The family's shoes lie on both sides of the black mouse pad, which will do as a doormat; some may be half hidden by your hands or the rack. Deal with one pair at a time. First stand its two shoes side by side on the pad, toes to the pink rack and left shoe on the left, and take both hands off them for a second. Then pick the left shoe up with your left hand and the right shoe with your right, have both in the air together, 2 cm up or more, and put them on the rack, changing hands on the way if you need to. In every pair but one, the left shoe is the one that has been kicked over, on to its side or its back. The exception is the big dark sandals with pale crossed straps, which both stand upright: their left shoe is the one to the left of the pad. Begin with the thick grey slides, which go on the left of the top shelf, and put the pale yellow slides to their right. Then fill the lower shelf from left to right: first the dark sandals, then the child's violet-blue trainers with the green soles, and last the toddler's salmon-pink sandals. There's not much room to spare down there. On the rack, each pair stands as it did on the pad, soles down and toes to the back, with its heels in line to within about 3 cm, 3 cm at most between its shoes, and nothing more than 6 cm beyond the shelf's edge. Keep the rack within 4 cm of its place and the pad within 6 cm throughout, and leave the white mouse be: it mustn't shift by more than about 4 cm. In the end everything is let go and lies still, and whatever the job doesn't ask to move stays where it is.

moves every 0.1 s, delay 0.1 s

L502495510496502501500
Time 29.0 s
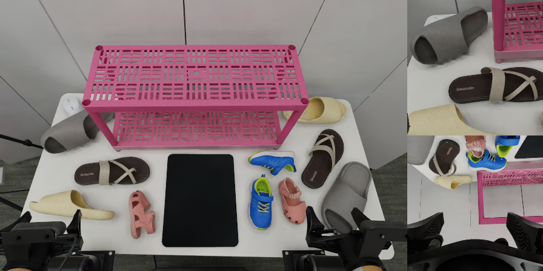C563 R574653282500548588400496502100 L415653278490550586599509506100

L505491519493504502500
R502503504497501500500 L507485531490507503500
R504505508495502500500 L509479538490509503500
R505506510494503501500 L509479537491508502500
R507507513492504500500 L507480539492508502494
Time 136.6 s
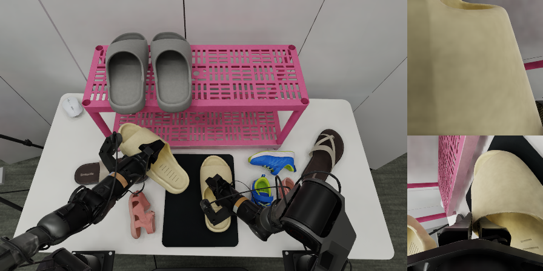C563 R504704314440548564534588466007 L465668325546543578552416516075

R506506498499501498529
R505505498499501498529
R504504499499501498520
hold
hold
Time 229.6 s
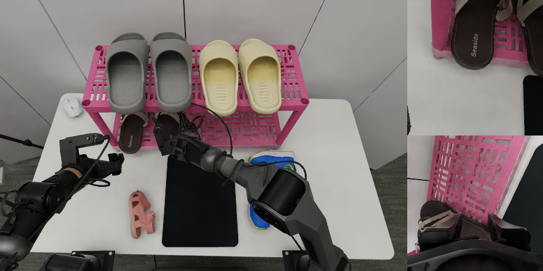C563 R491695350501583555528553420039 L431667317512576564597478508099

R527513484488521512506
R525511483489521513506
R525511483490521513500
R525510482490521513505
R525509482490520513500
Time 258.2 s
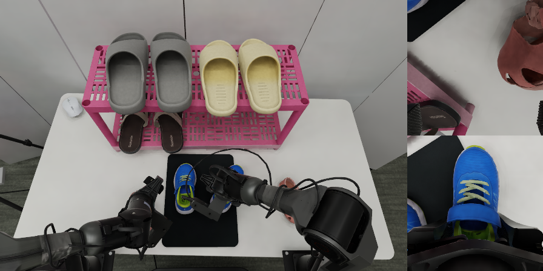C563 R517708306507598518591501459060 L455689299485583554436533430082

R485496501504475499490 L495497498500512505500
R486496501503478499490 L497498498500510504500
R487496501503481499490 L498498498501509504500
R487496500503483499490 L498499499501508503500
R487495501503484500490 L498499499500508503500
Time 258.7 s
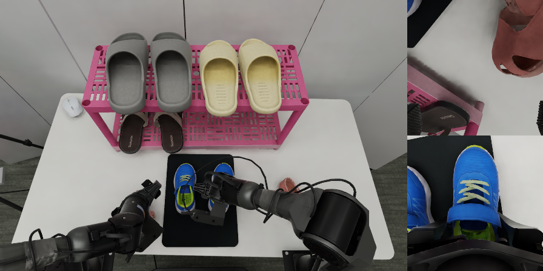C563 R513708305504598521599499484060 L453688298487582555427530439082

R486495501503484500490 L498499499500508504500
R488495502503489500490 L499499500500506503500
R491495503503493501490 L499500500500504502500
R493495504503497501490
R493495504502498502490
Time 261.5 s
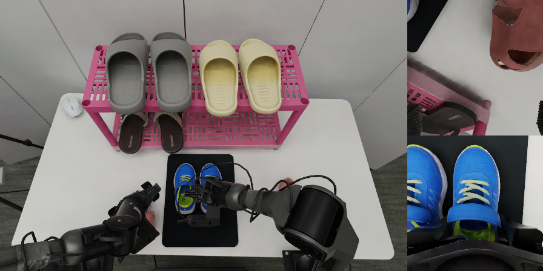C563 R506714306499597524600501502063 L453687297489582556421528445082

R503502499499500500515
R502501499
hold
hold
hold
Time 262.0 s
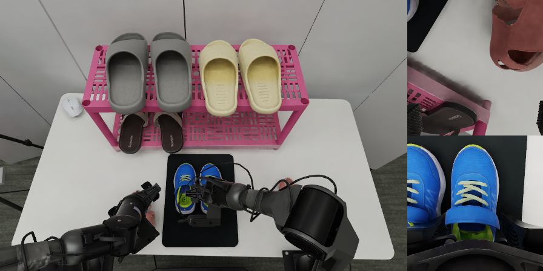C563 R507714306499597523600501502078 L453687297489582556421528445082

hold
hold
R501490498
R501480495
R503467493502502500500
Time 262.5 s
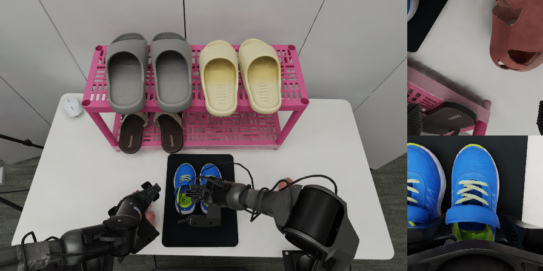C563 R507714306498597523600501502078 L453687297489582556421528445082

R505459490503504500500
R508459500507508503510
R511461510510511506510
R518463516512512507513
R524464517512512506509
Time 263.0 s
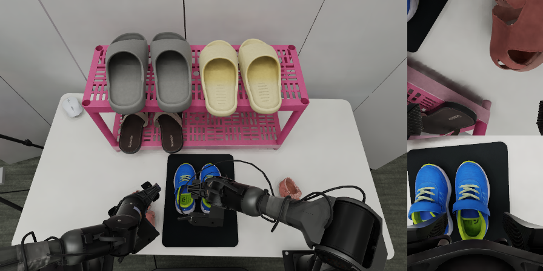C563 R509698307495595532599508493092 L453687297489582556421528445082

R525468516510511505500
R529471516510512504500 L507500498500503501500
R533472516510514504500 L513500497500506503500
R528478512508512503500 L513500497500506503500
R528479512508512503500 L521498496501510504500
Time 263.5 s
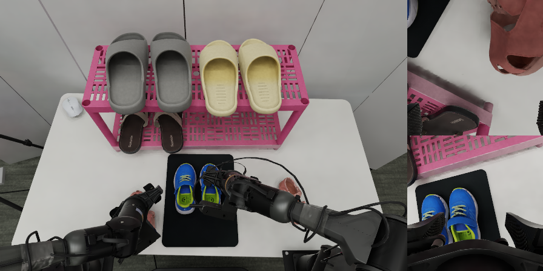C563 R519688312494590544597516480096 L454688296489582556419525448082

R530479512509513503500 L529497494501513505500
R524484509507510502500 L537498490501517507500
R514490506505506501500 L540498489500519509500
R506494503503503500500 L541498487501520510500
R503495502 L542498486501520510500
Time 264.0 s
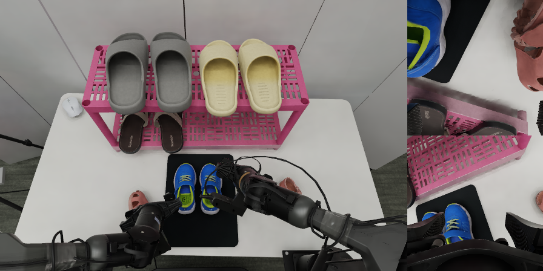C563 R527683315497586551593521470096 L469689292495582557406515470082

R503495502 L540501486501518510500
R502496501 L536502488501516509500
R502497501 L530502491501513507500
R501498500 L521505496502509505500
L515508500502506504500
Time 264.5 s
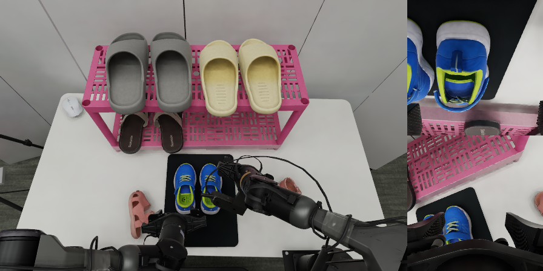C563 R528682315498585552593521469096 L482692287498581558400504492082

L511509503502504502500
L512507502501503500500
L512505502
L511504502501502499500
L510504502
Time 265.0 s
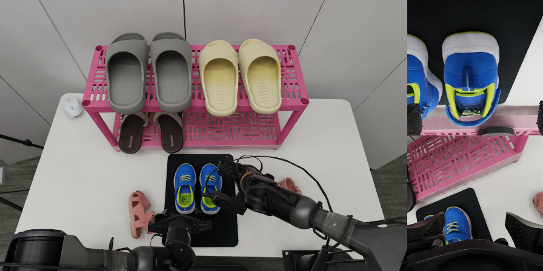C563 R528682315498585552593521468096 L484696288497580560400499497082

L510504502501501499500
L509503502
L508500502
L506498501
L506497501
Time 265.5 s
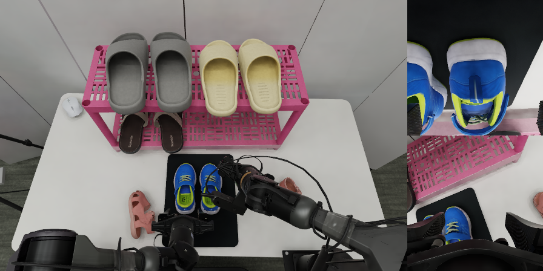C563 R528682315499585552593521468096 L486699288498580560400498499082

L505497501
L505497501
L504497500
L503498500
hold
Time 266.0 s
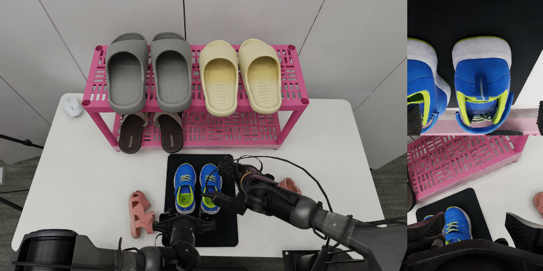C563 R528682315498585552593521468096 L487698288499580560400500498082

hold
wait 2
L495509510500502500500
L491519521500504500500
L489529527500504501500
L490534527500503502500
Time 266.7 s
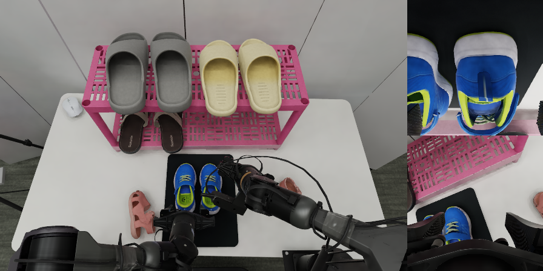C563 R528682315498585552593521468096 L486702294501580561400501501082

L494531522
L496527517
L496521512
L495518509
L495511505
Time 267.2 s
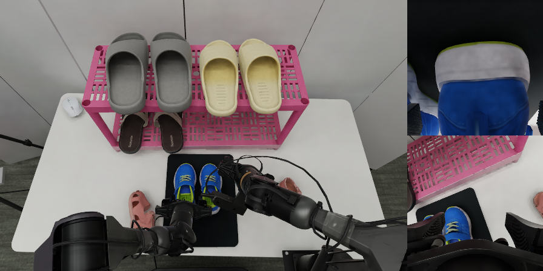C563 R528682315498585552593521468096 L486712301502579561400501502082

L495507502
L495504500
L495504499
L495503499499500501460
L495503499499499501460
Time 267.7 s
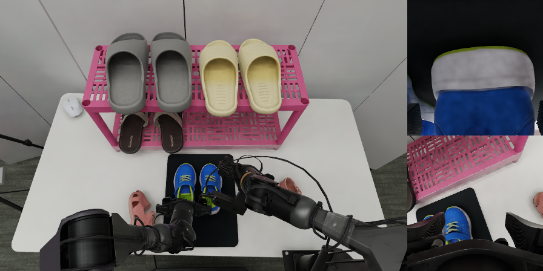C563 R528682315498585552593521468096 L486713302502580561400501503067

L495503499499500501460
L496502499500500501460
L496489499500500501460
L497476499500499501460
L497463504
